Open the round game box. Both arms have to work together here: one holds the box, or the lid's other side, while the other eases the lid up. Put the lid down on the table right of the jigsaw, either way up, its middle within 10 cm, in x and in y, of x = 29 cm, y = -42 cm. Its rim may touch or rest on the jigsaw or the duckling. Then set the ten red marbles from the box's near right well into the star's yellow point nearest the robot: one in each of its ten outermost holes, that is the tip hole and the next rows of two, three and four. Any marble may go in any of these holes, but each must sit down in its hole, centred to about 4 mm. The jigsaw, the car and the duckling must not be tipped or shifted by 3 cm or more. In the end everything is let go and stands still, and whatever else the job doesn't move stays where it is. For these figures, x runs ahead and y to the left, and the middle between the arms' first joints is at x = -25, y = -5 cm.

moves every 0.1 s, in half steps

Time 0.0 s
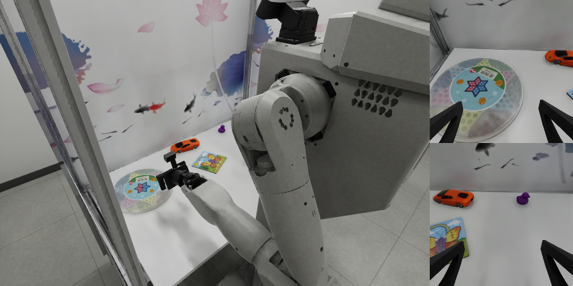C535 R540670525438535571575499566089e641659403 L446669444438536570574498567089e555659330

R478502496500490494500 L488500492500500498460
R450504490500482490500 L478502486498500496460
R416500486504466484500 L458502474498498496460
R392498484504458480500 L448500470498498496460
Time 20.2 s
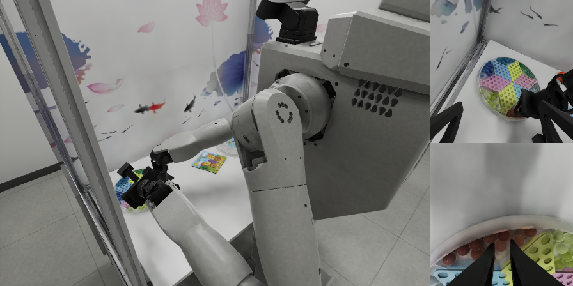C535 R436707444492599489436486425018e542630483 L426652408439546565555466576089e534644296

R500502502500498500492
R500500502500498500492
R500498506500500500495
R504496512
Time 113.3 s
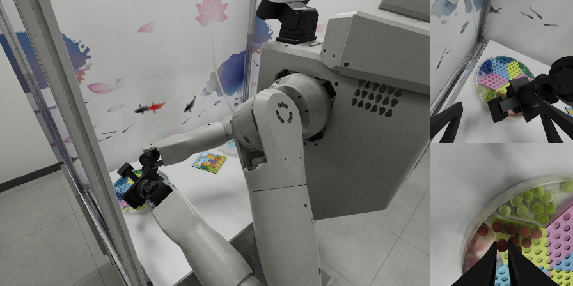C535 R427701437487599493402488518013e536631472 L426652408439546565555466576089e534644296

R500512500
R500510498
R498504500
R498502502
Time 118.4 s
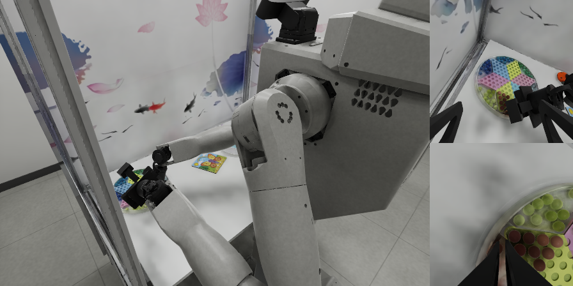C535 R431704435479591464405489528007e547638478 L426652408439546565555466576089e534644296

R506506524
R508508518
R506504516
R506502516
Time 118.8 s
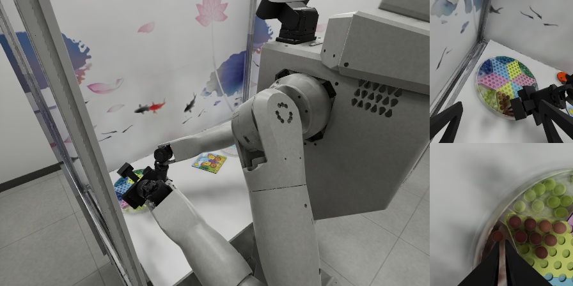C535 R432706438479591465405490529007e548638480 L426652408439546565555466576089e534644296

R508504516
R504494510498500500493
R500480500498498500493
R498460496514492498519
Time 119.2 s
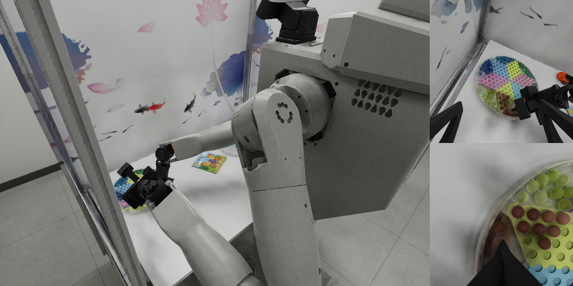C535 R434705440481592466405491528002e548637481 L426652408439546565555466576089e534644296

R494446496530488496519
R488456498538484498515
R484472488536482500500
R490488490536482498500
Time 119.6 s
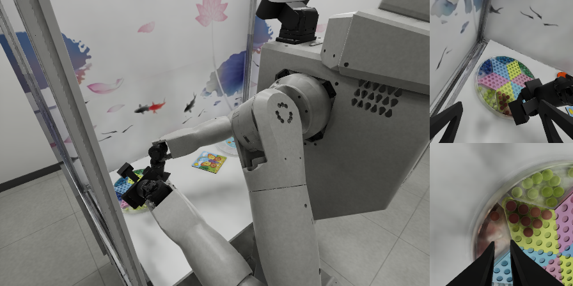C535 R433699441485598488402487515018e542629483 L426652408439546565555466576089e534644296

R498496492536484494500
R496506494520492498500
R492514492506498502500
R496516496
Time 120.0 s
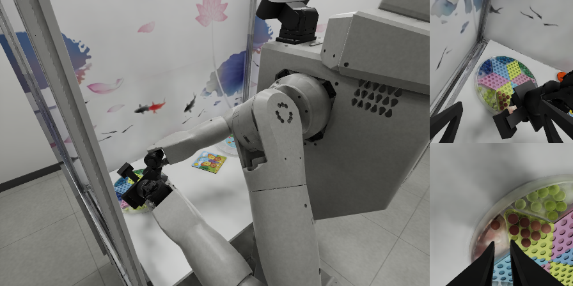C535 R432699438486599499401487507018e537626481 L426652408439546565555466576089e534644296

R504520504
R502510502
R502504498e504512490
Re504510492
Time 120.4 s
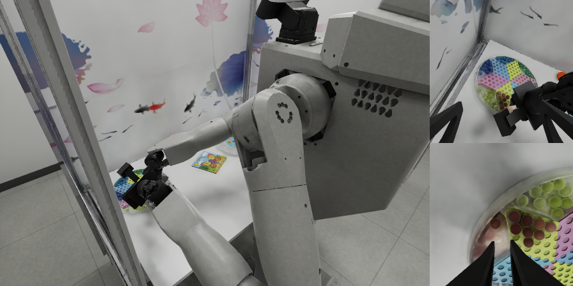C535 R432701439486599501401486508018e537627480 L426652408439546565555466576089e534644296

R504506494
hold
hold
hold
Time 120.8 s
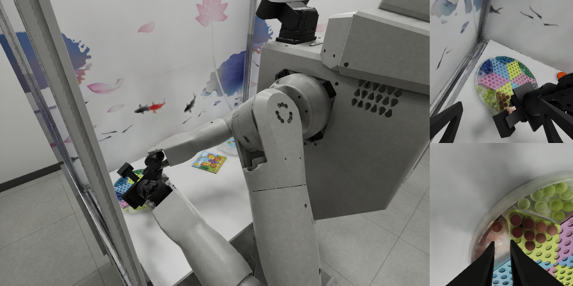C535 R432701438487599500401487508018e538628479 L426652408439546565555466576089e534644296

R500488496492502500482
R498476490486506502482
R498474486474512504494
R500480482466514504500
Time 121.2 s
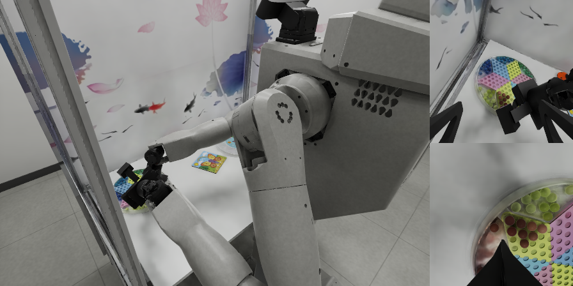C535 R431696436485598488402487515000e540630480 L426652408439546565555466576089e534644296

R504498482462516504500
R508508480462516502500
R510514482470512500500
R506512484478508500500
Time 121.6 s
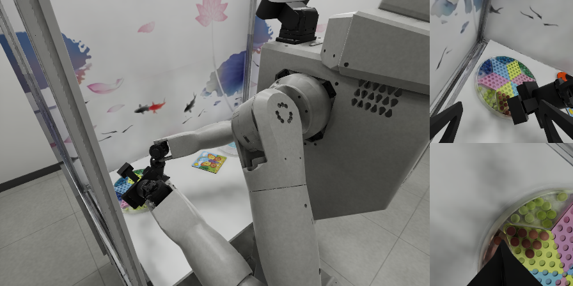C535 R432697433481593467404490527000e546636479 L426652408439546565555466576089e534644296

R502520488490504502500
R500528492
R500524494
R500516494
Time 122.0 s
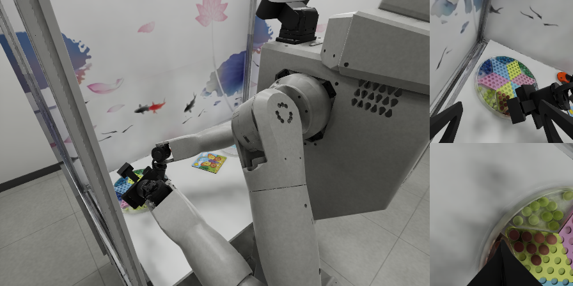C535 R432701433480591465405491529000e547638478 L426652408439546565555466576089e534644296

R498508492
R498506494
R500504496
hold
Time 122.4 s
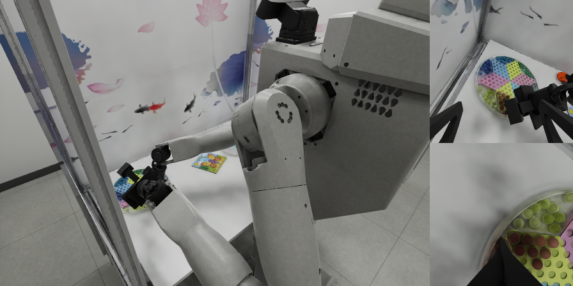C535 R431701432480591464405490529000e547638477 L426652408439546565555466576089e534644296

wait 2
R500512498
R502522498
R504524508
R504518516500502498500
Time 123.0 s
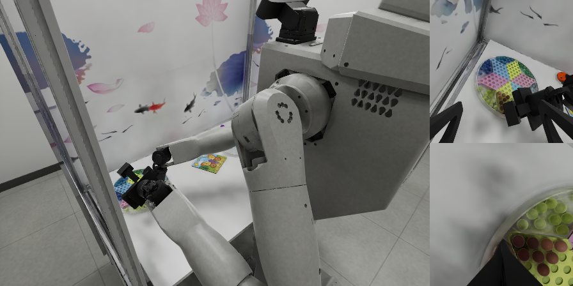C535 R432705432480591464405491529000e547639476 L426652408439546565555466576089e534644296

R502508520
R502506520
R504506520502502500514
R504506522502502500509
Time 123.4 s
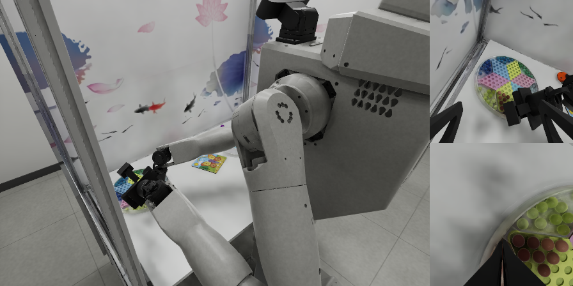C535 R432705433479591464405490529006e548639476 L426652408439546565555466576089e534644296

R506506526500500498507
R508506526
R506506526
R506506528
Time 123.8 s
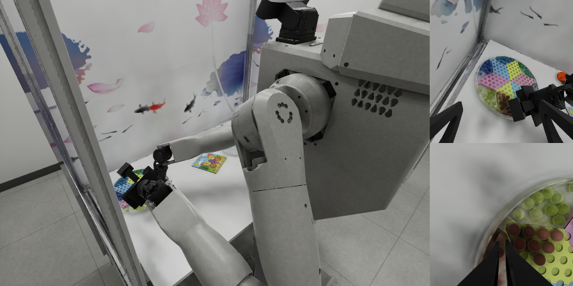C535 R432705436479591463405490528008e548639477 L426652408439546565555466576089e534644296

R506506526e506492520
R508508528e506492522
R510510530
R510508530
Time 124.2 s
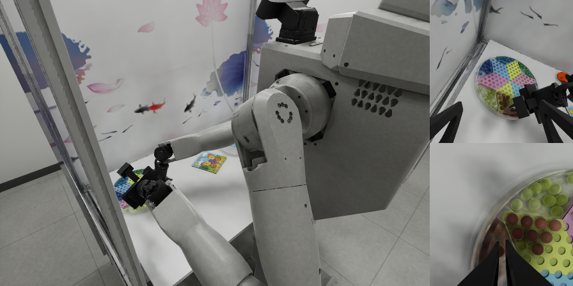C535 R432705439479591463405489528008e548637480 L426652408439546565555466576089e534644296

R508498518502502500493
R506488512502502500493
R502468508516502496519
R498452502530500492519
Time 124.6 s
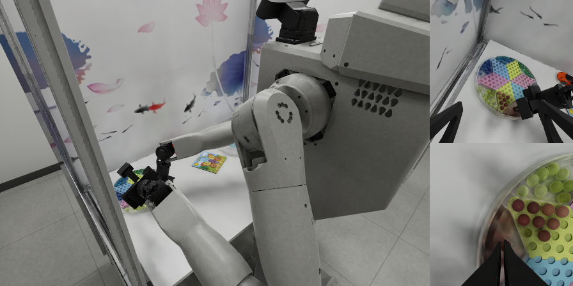C535 R435704442482594471405491530010e549636483 L426652408439546565555466576089e534644296

R490456496536498492515
R480464488534498496500
R486480486534498494500
R494492490536500492500
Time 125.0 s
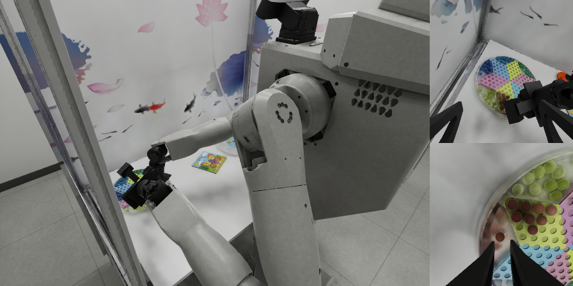C535 R434699441488599495404489526018e541629482 L426652408439546565555466576089e534644296

R494506494522500496500
R490514494506500500500
R496514498
R502514506
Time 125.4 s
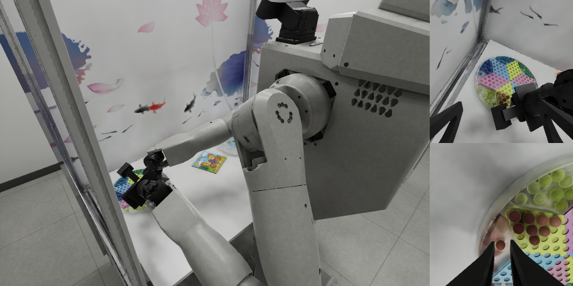C535 R433702439489599502404489525018e537628479 L426652408439546565555466576089e534644296

R502508502
Re504510492
Re504510492
hold
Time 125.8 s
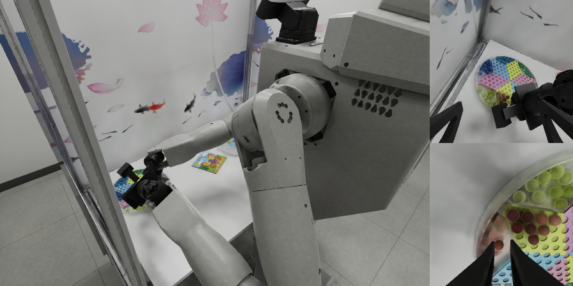C535 R433702439488599502404488525018e538629478 L426652408439546565555466576089e534644296

hold
hold
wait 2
R502484510
R504468520
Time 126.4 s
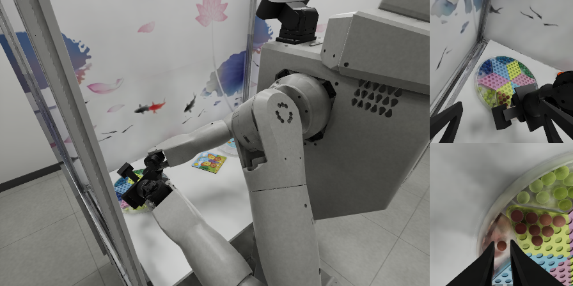C535 R434702439489599502404489525018e538629478 L426652408439546565555466576089e534644296

R504474528
R498486536
R500506518
R502518498
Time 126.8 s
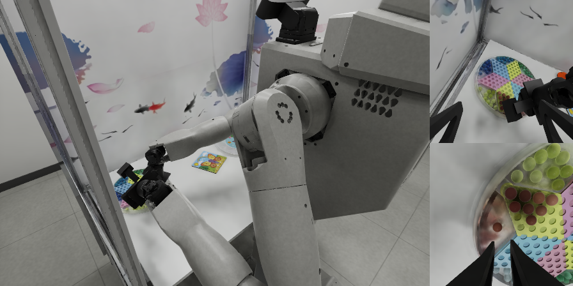C535 R434699445489599502404489525018e539628482 L426652408439546565555466576089e534644296

R500518490
R500516490
R498508490
R498504492
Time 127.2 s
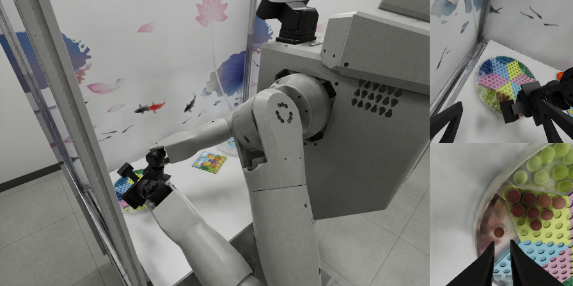C535 R434702444489599502404489526018e540629481 L426652408439546565555466576089e534644296

R500502496
Re502508492
Re504508492
R502504496
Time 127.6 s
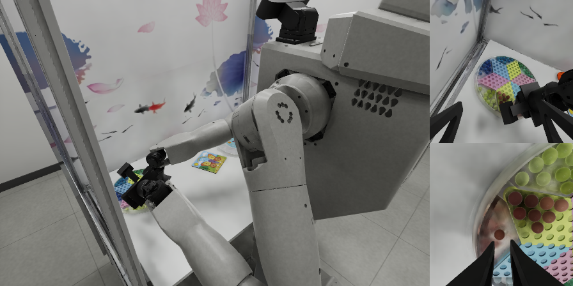C535 R434703444489599502404489526018e540630480 L426652408439546565555466576089e534644296

hold
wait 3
R500508498
R502516498
R502520498
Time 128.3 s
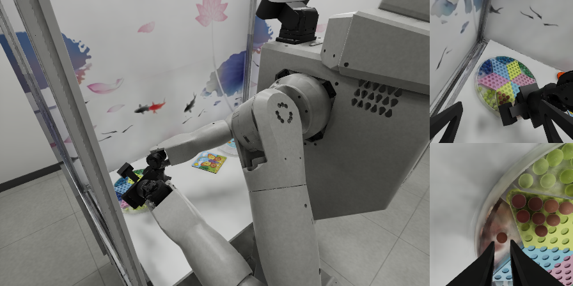C535 R434704444490599502404490526018e540631479 L426652408439546565555466576089e534644296

R502522498502500498500
R502520498
R500514498
R500510496
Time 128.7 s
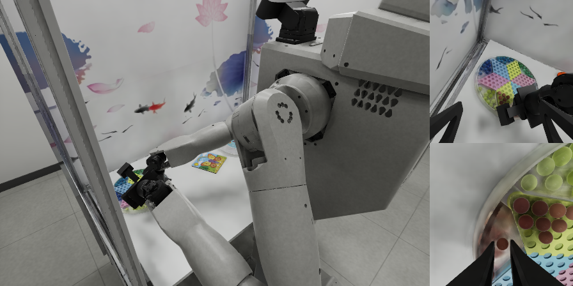C535 R434706444490599502404490526018e540632478 L426652408439546565555466576089e534644296

R502510498
R500506498500498500492
R500504498500498500492
R500498506500502500495
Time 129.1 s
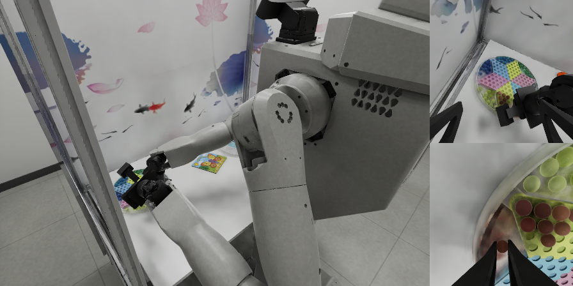C535 R434707443490600502404490525013e540632477 L426652408439546565555466576089e534644296

R502494512
R502486512
R500480506
R498476506
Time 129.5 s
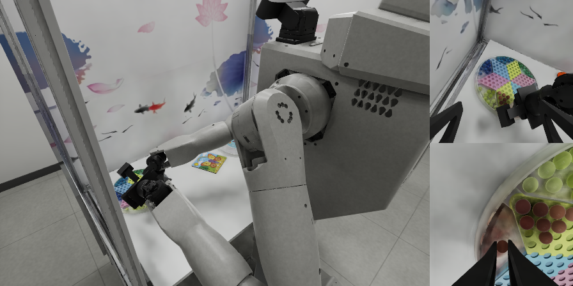C535 R434705443490600501404490525013e540631478 L426652408439546565555466576089e534644296

R496474508
R490464500500498502500
R482456492496496502500e494492500
R470464486492492504500e488494490
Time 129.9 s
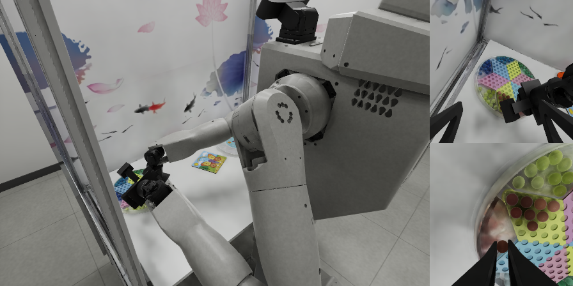C535 R432698444490599499403490524013e539629479 L426652408439546565555466576089e534644296

R466482482490488506500
R472502482492490504500
R478512484494492502500
R488518492
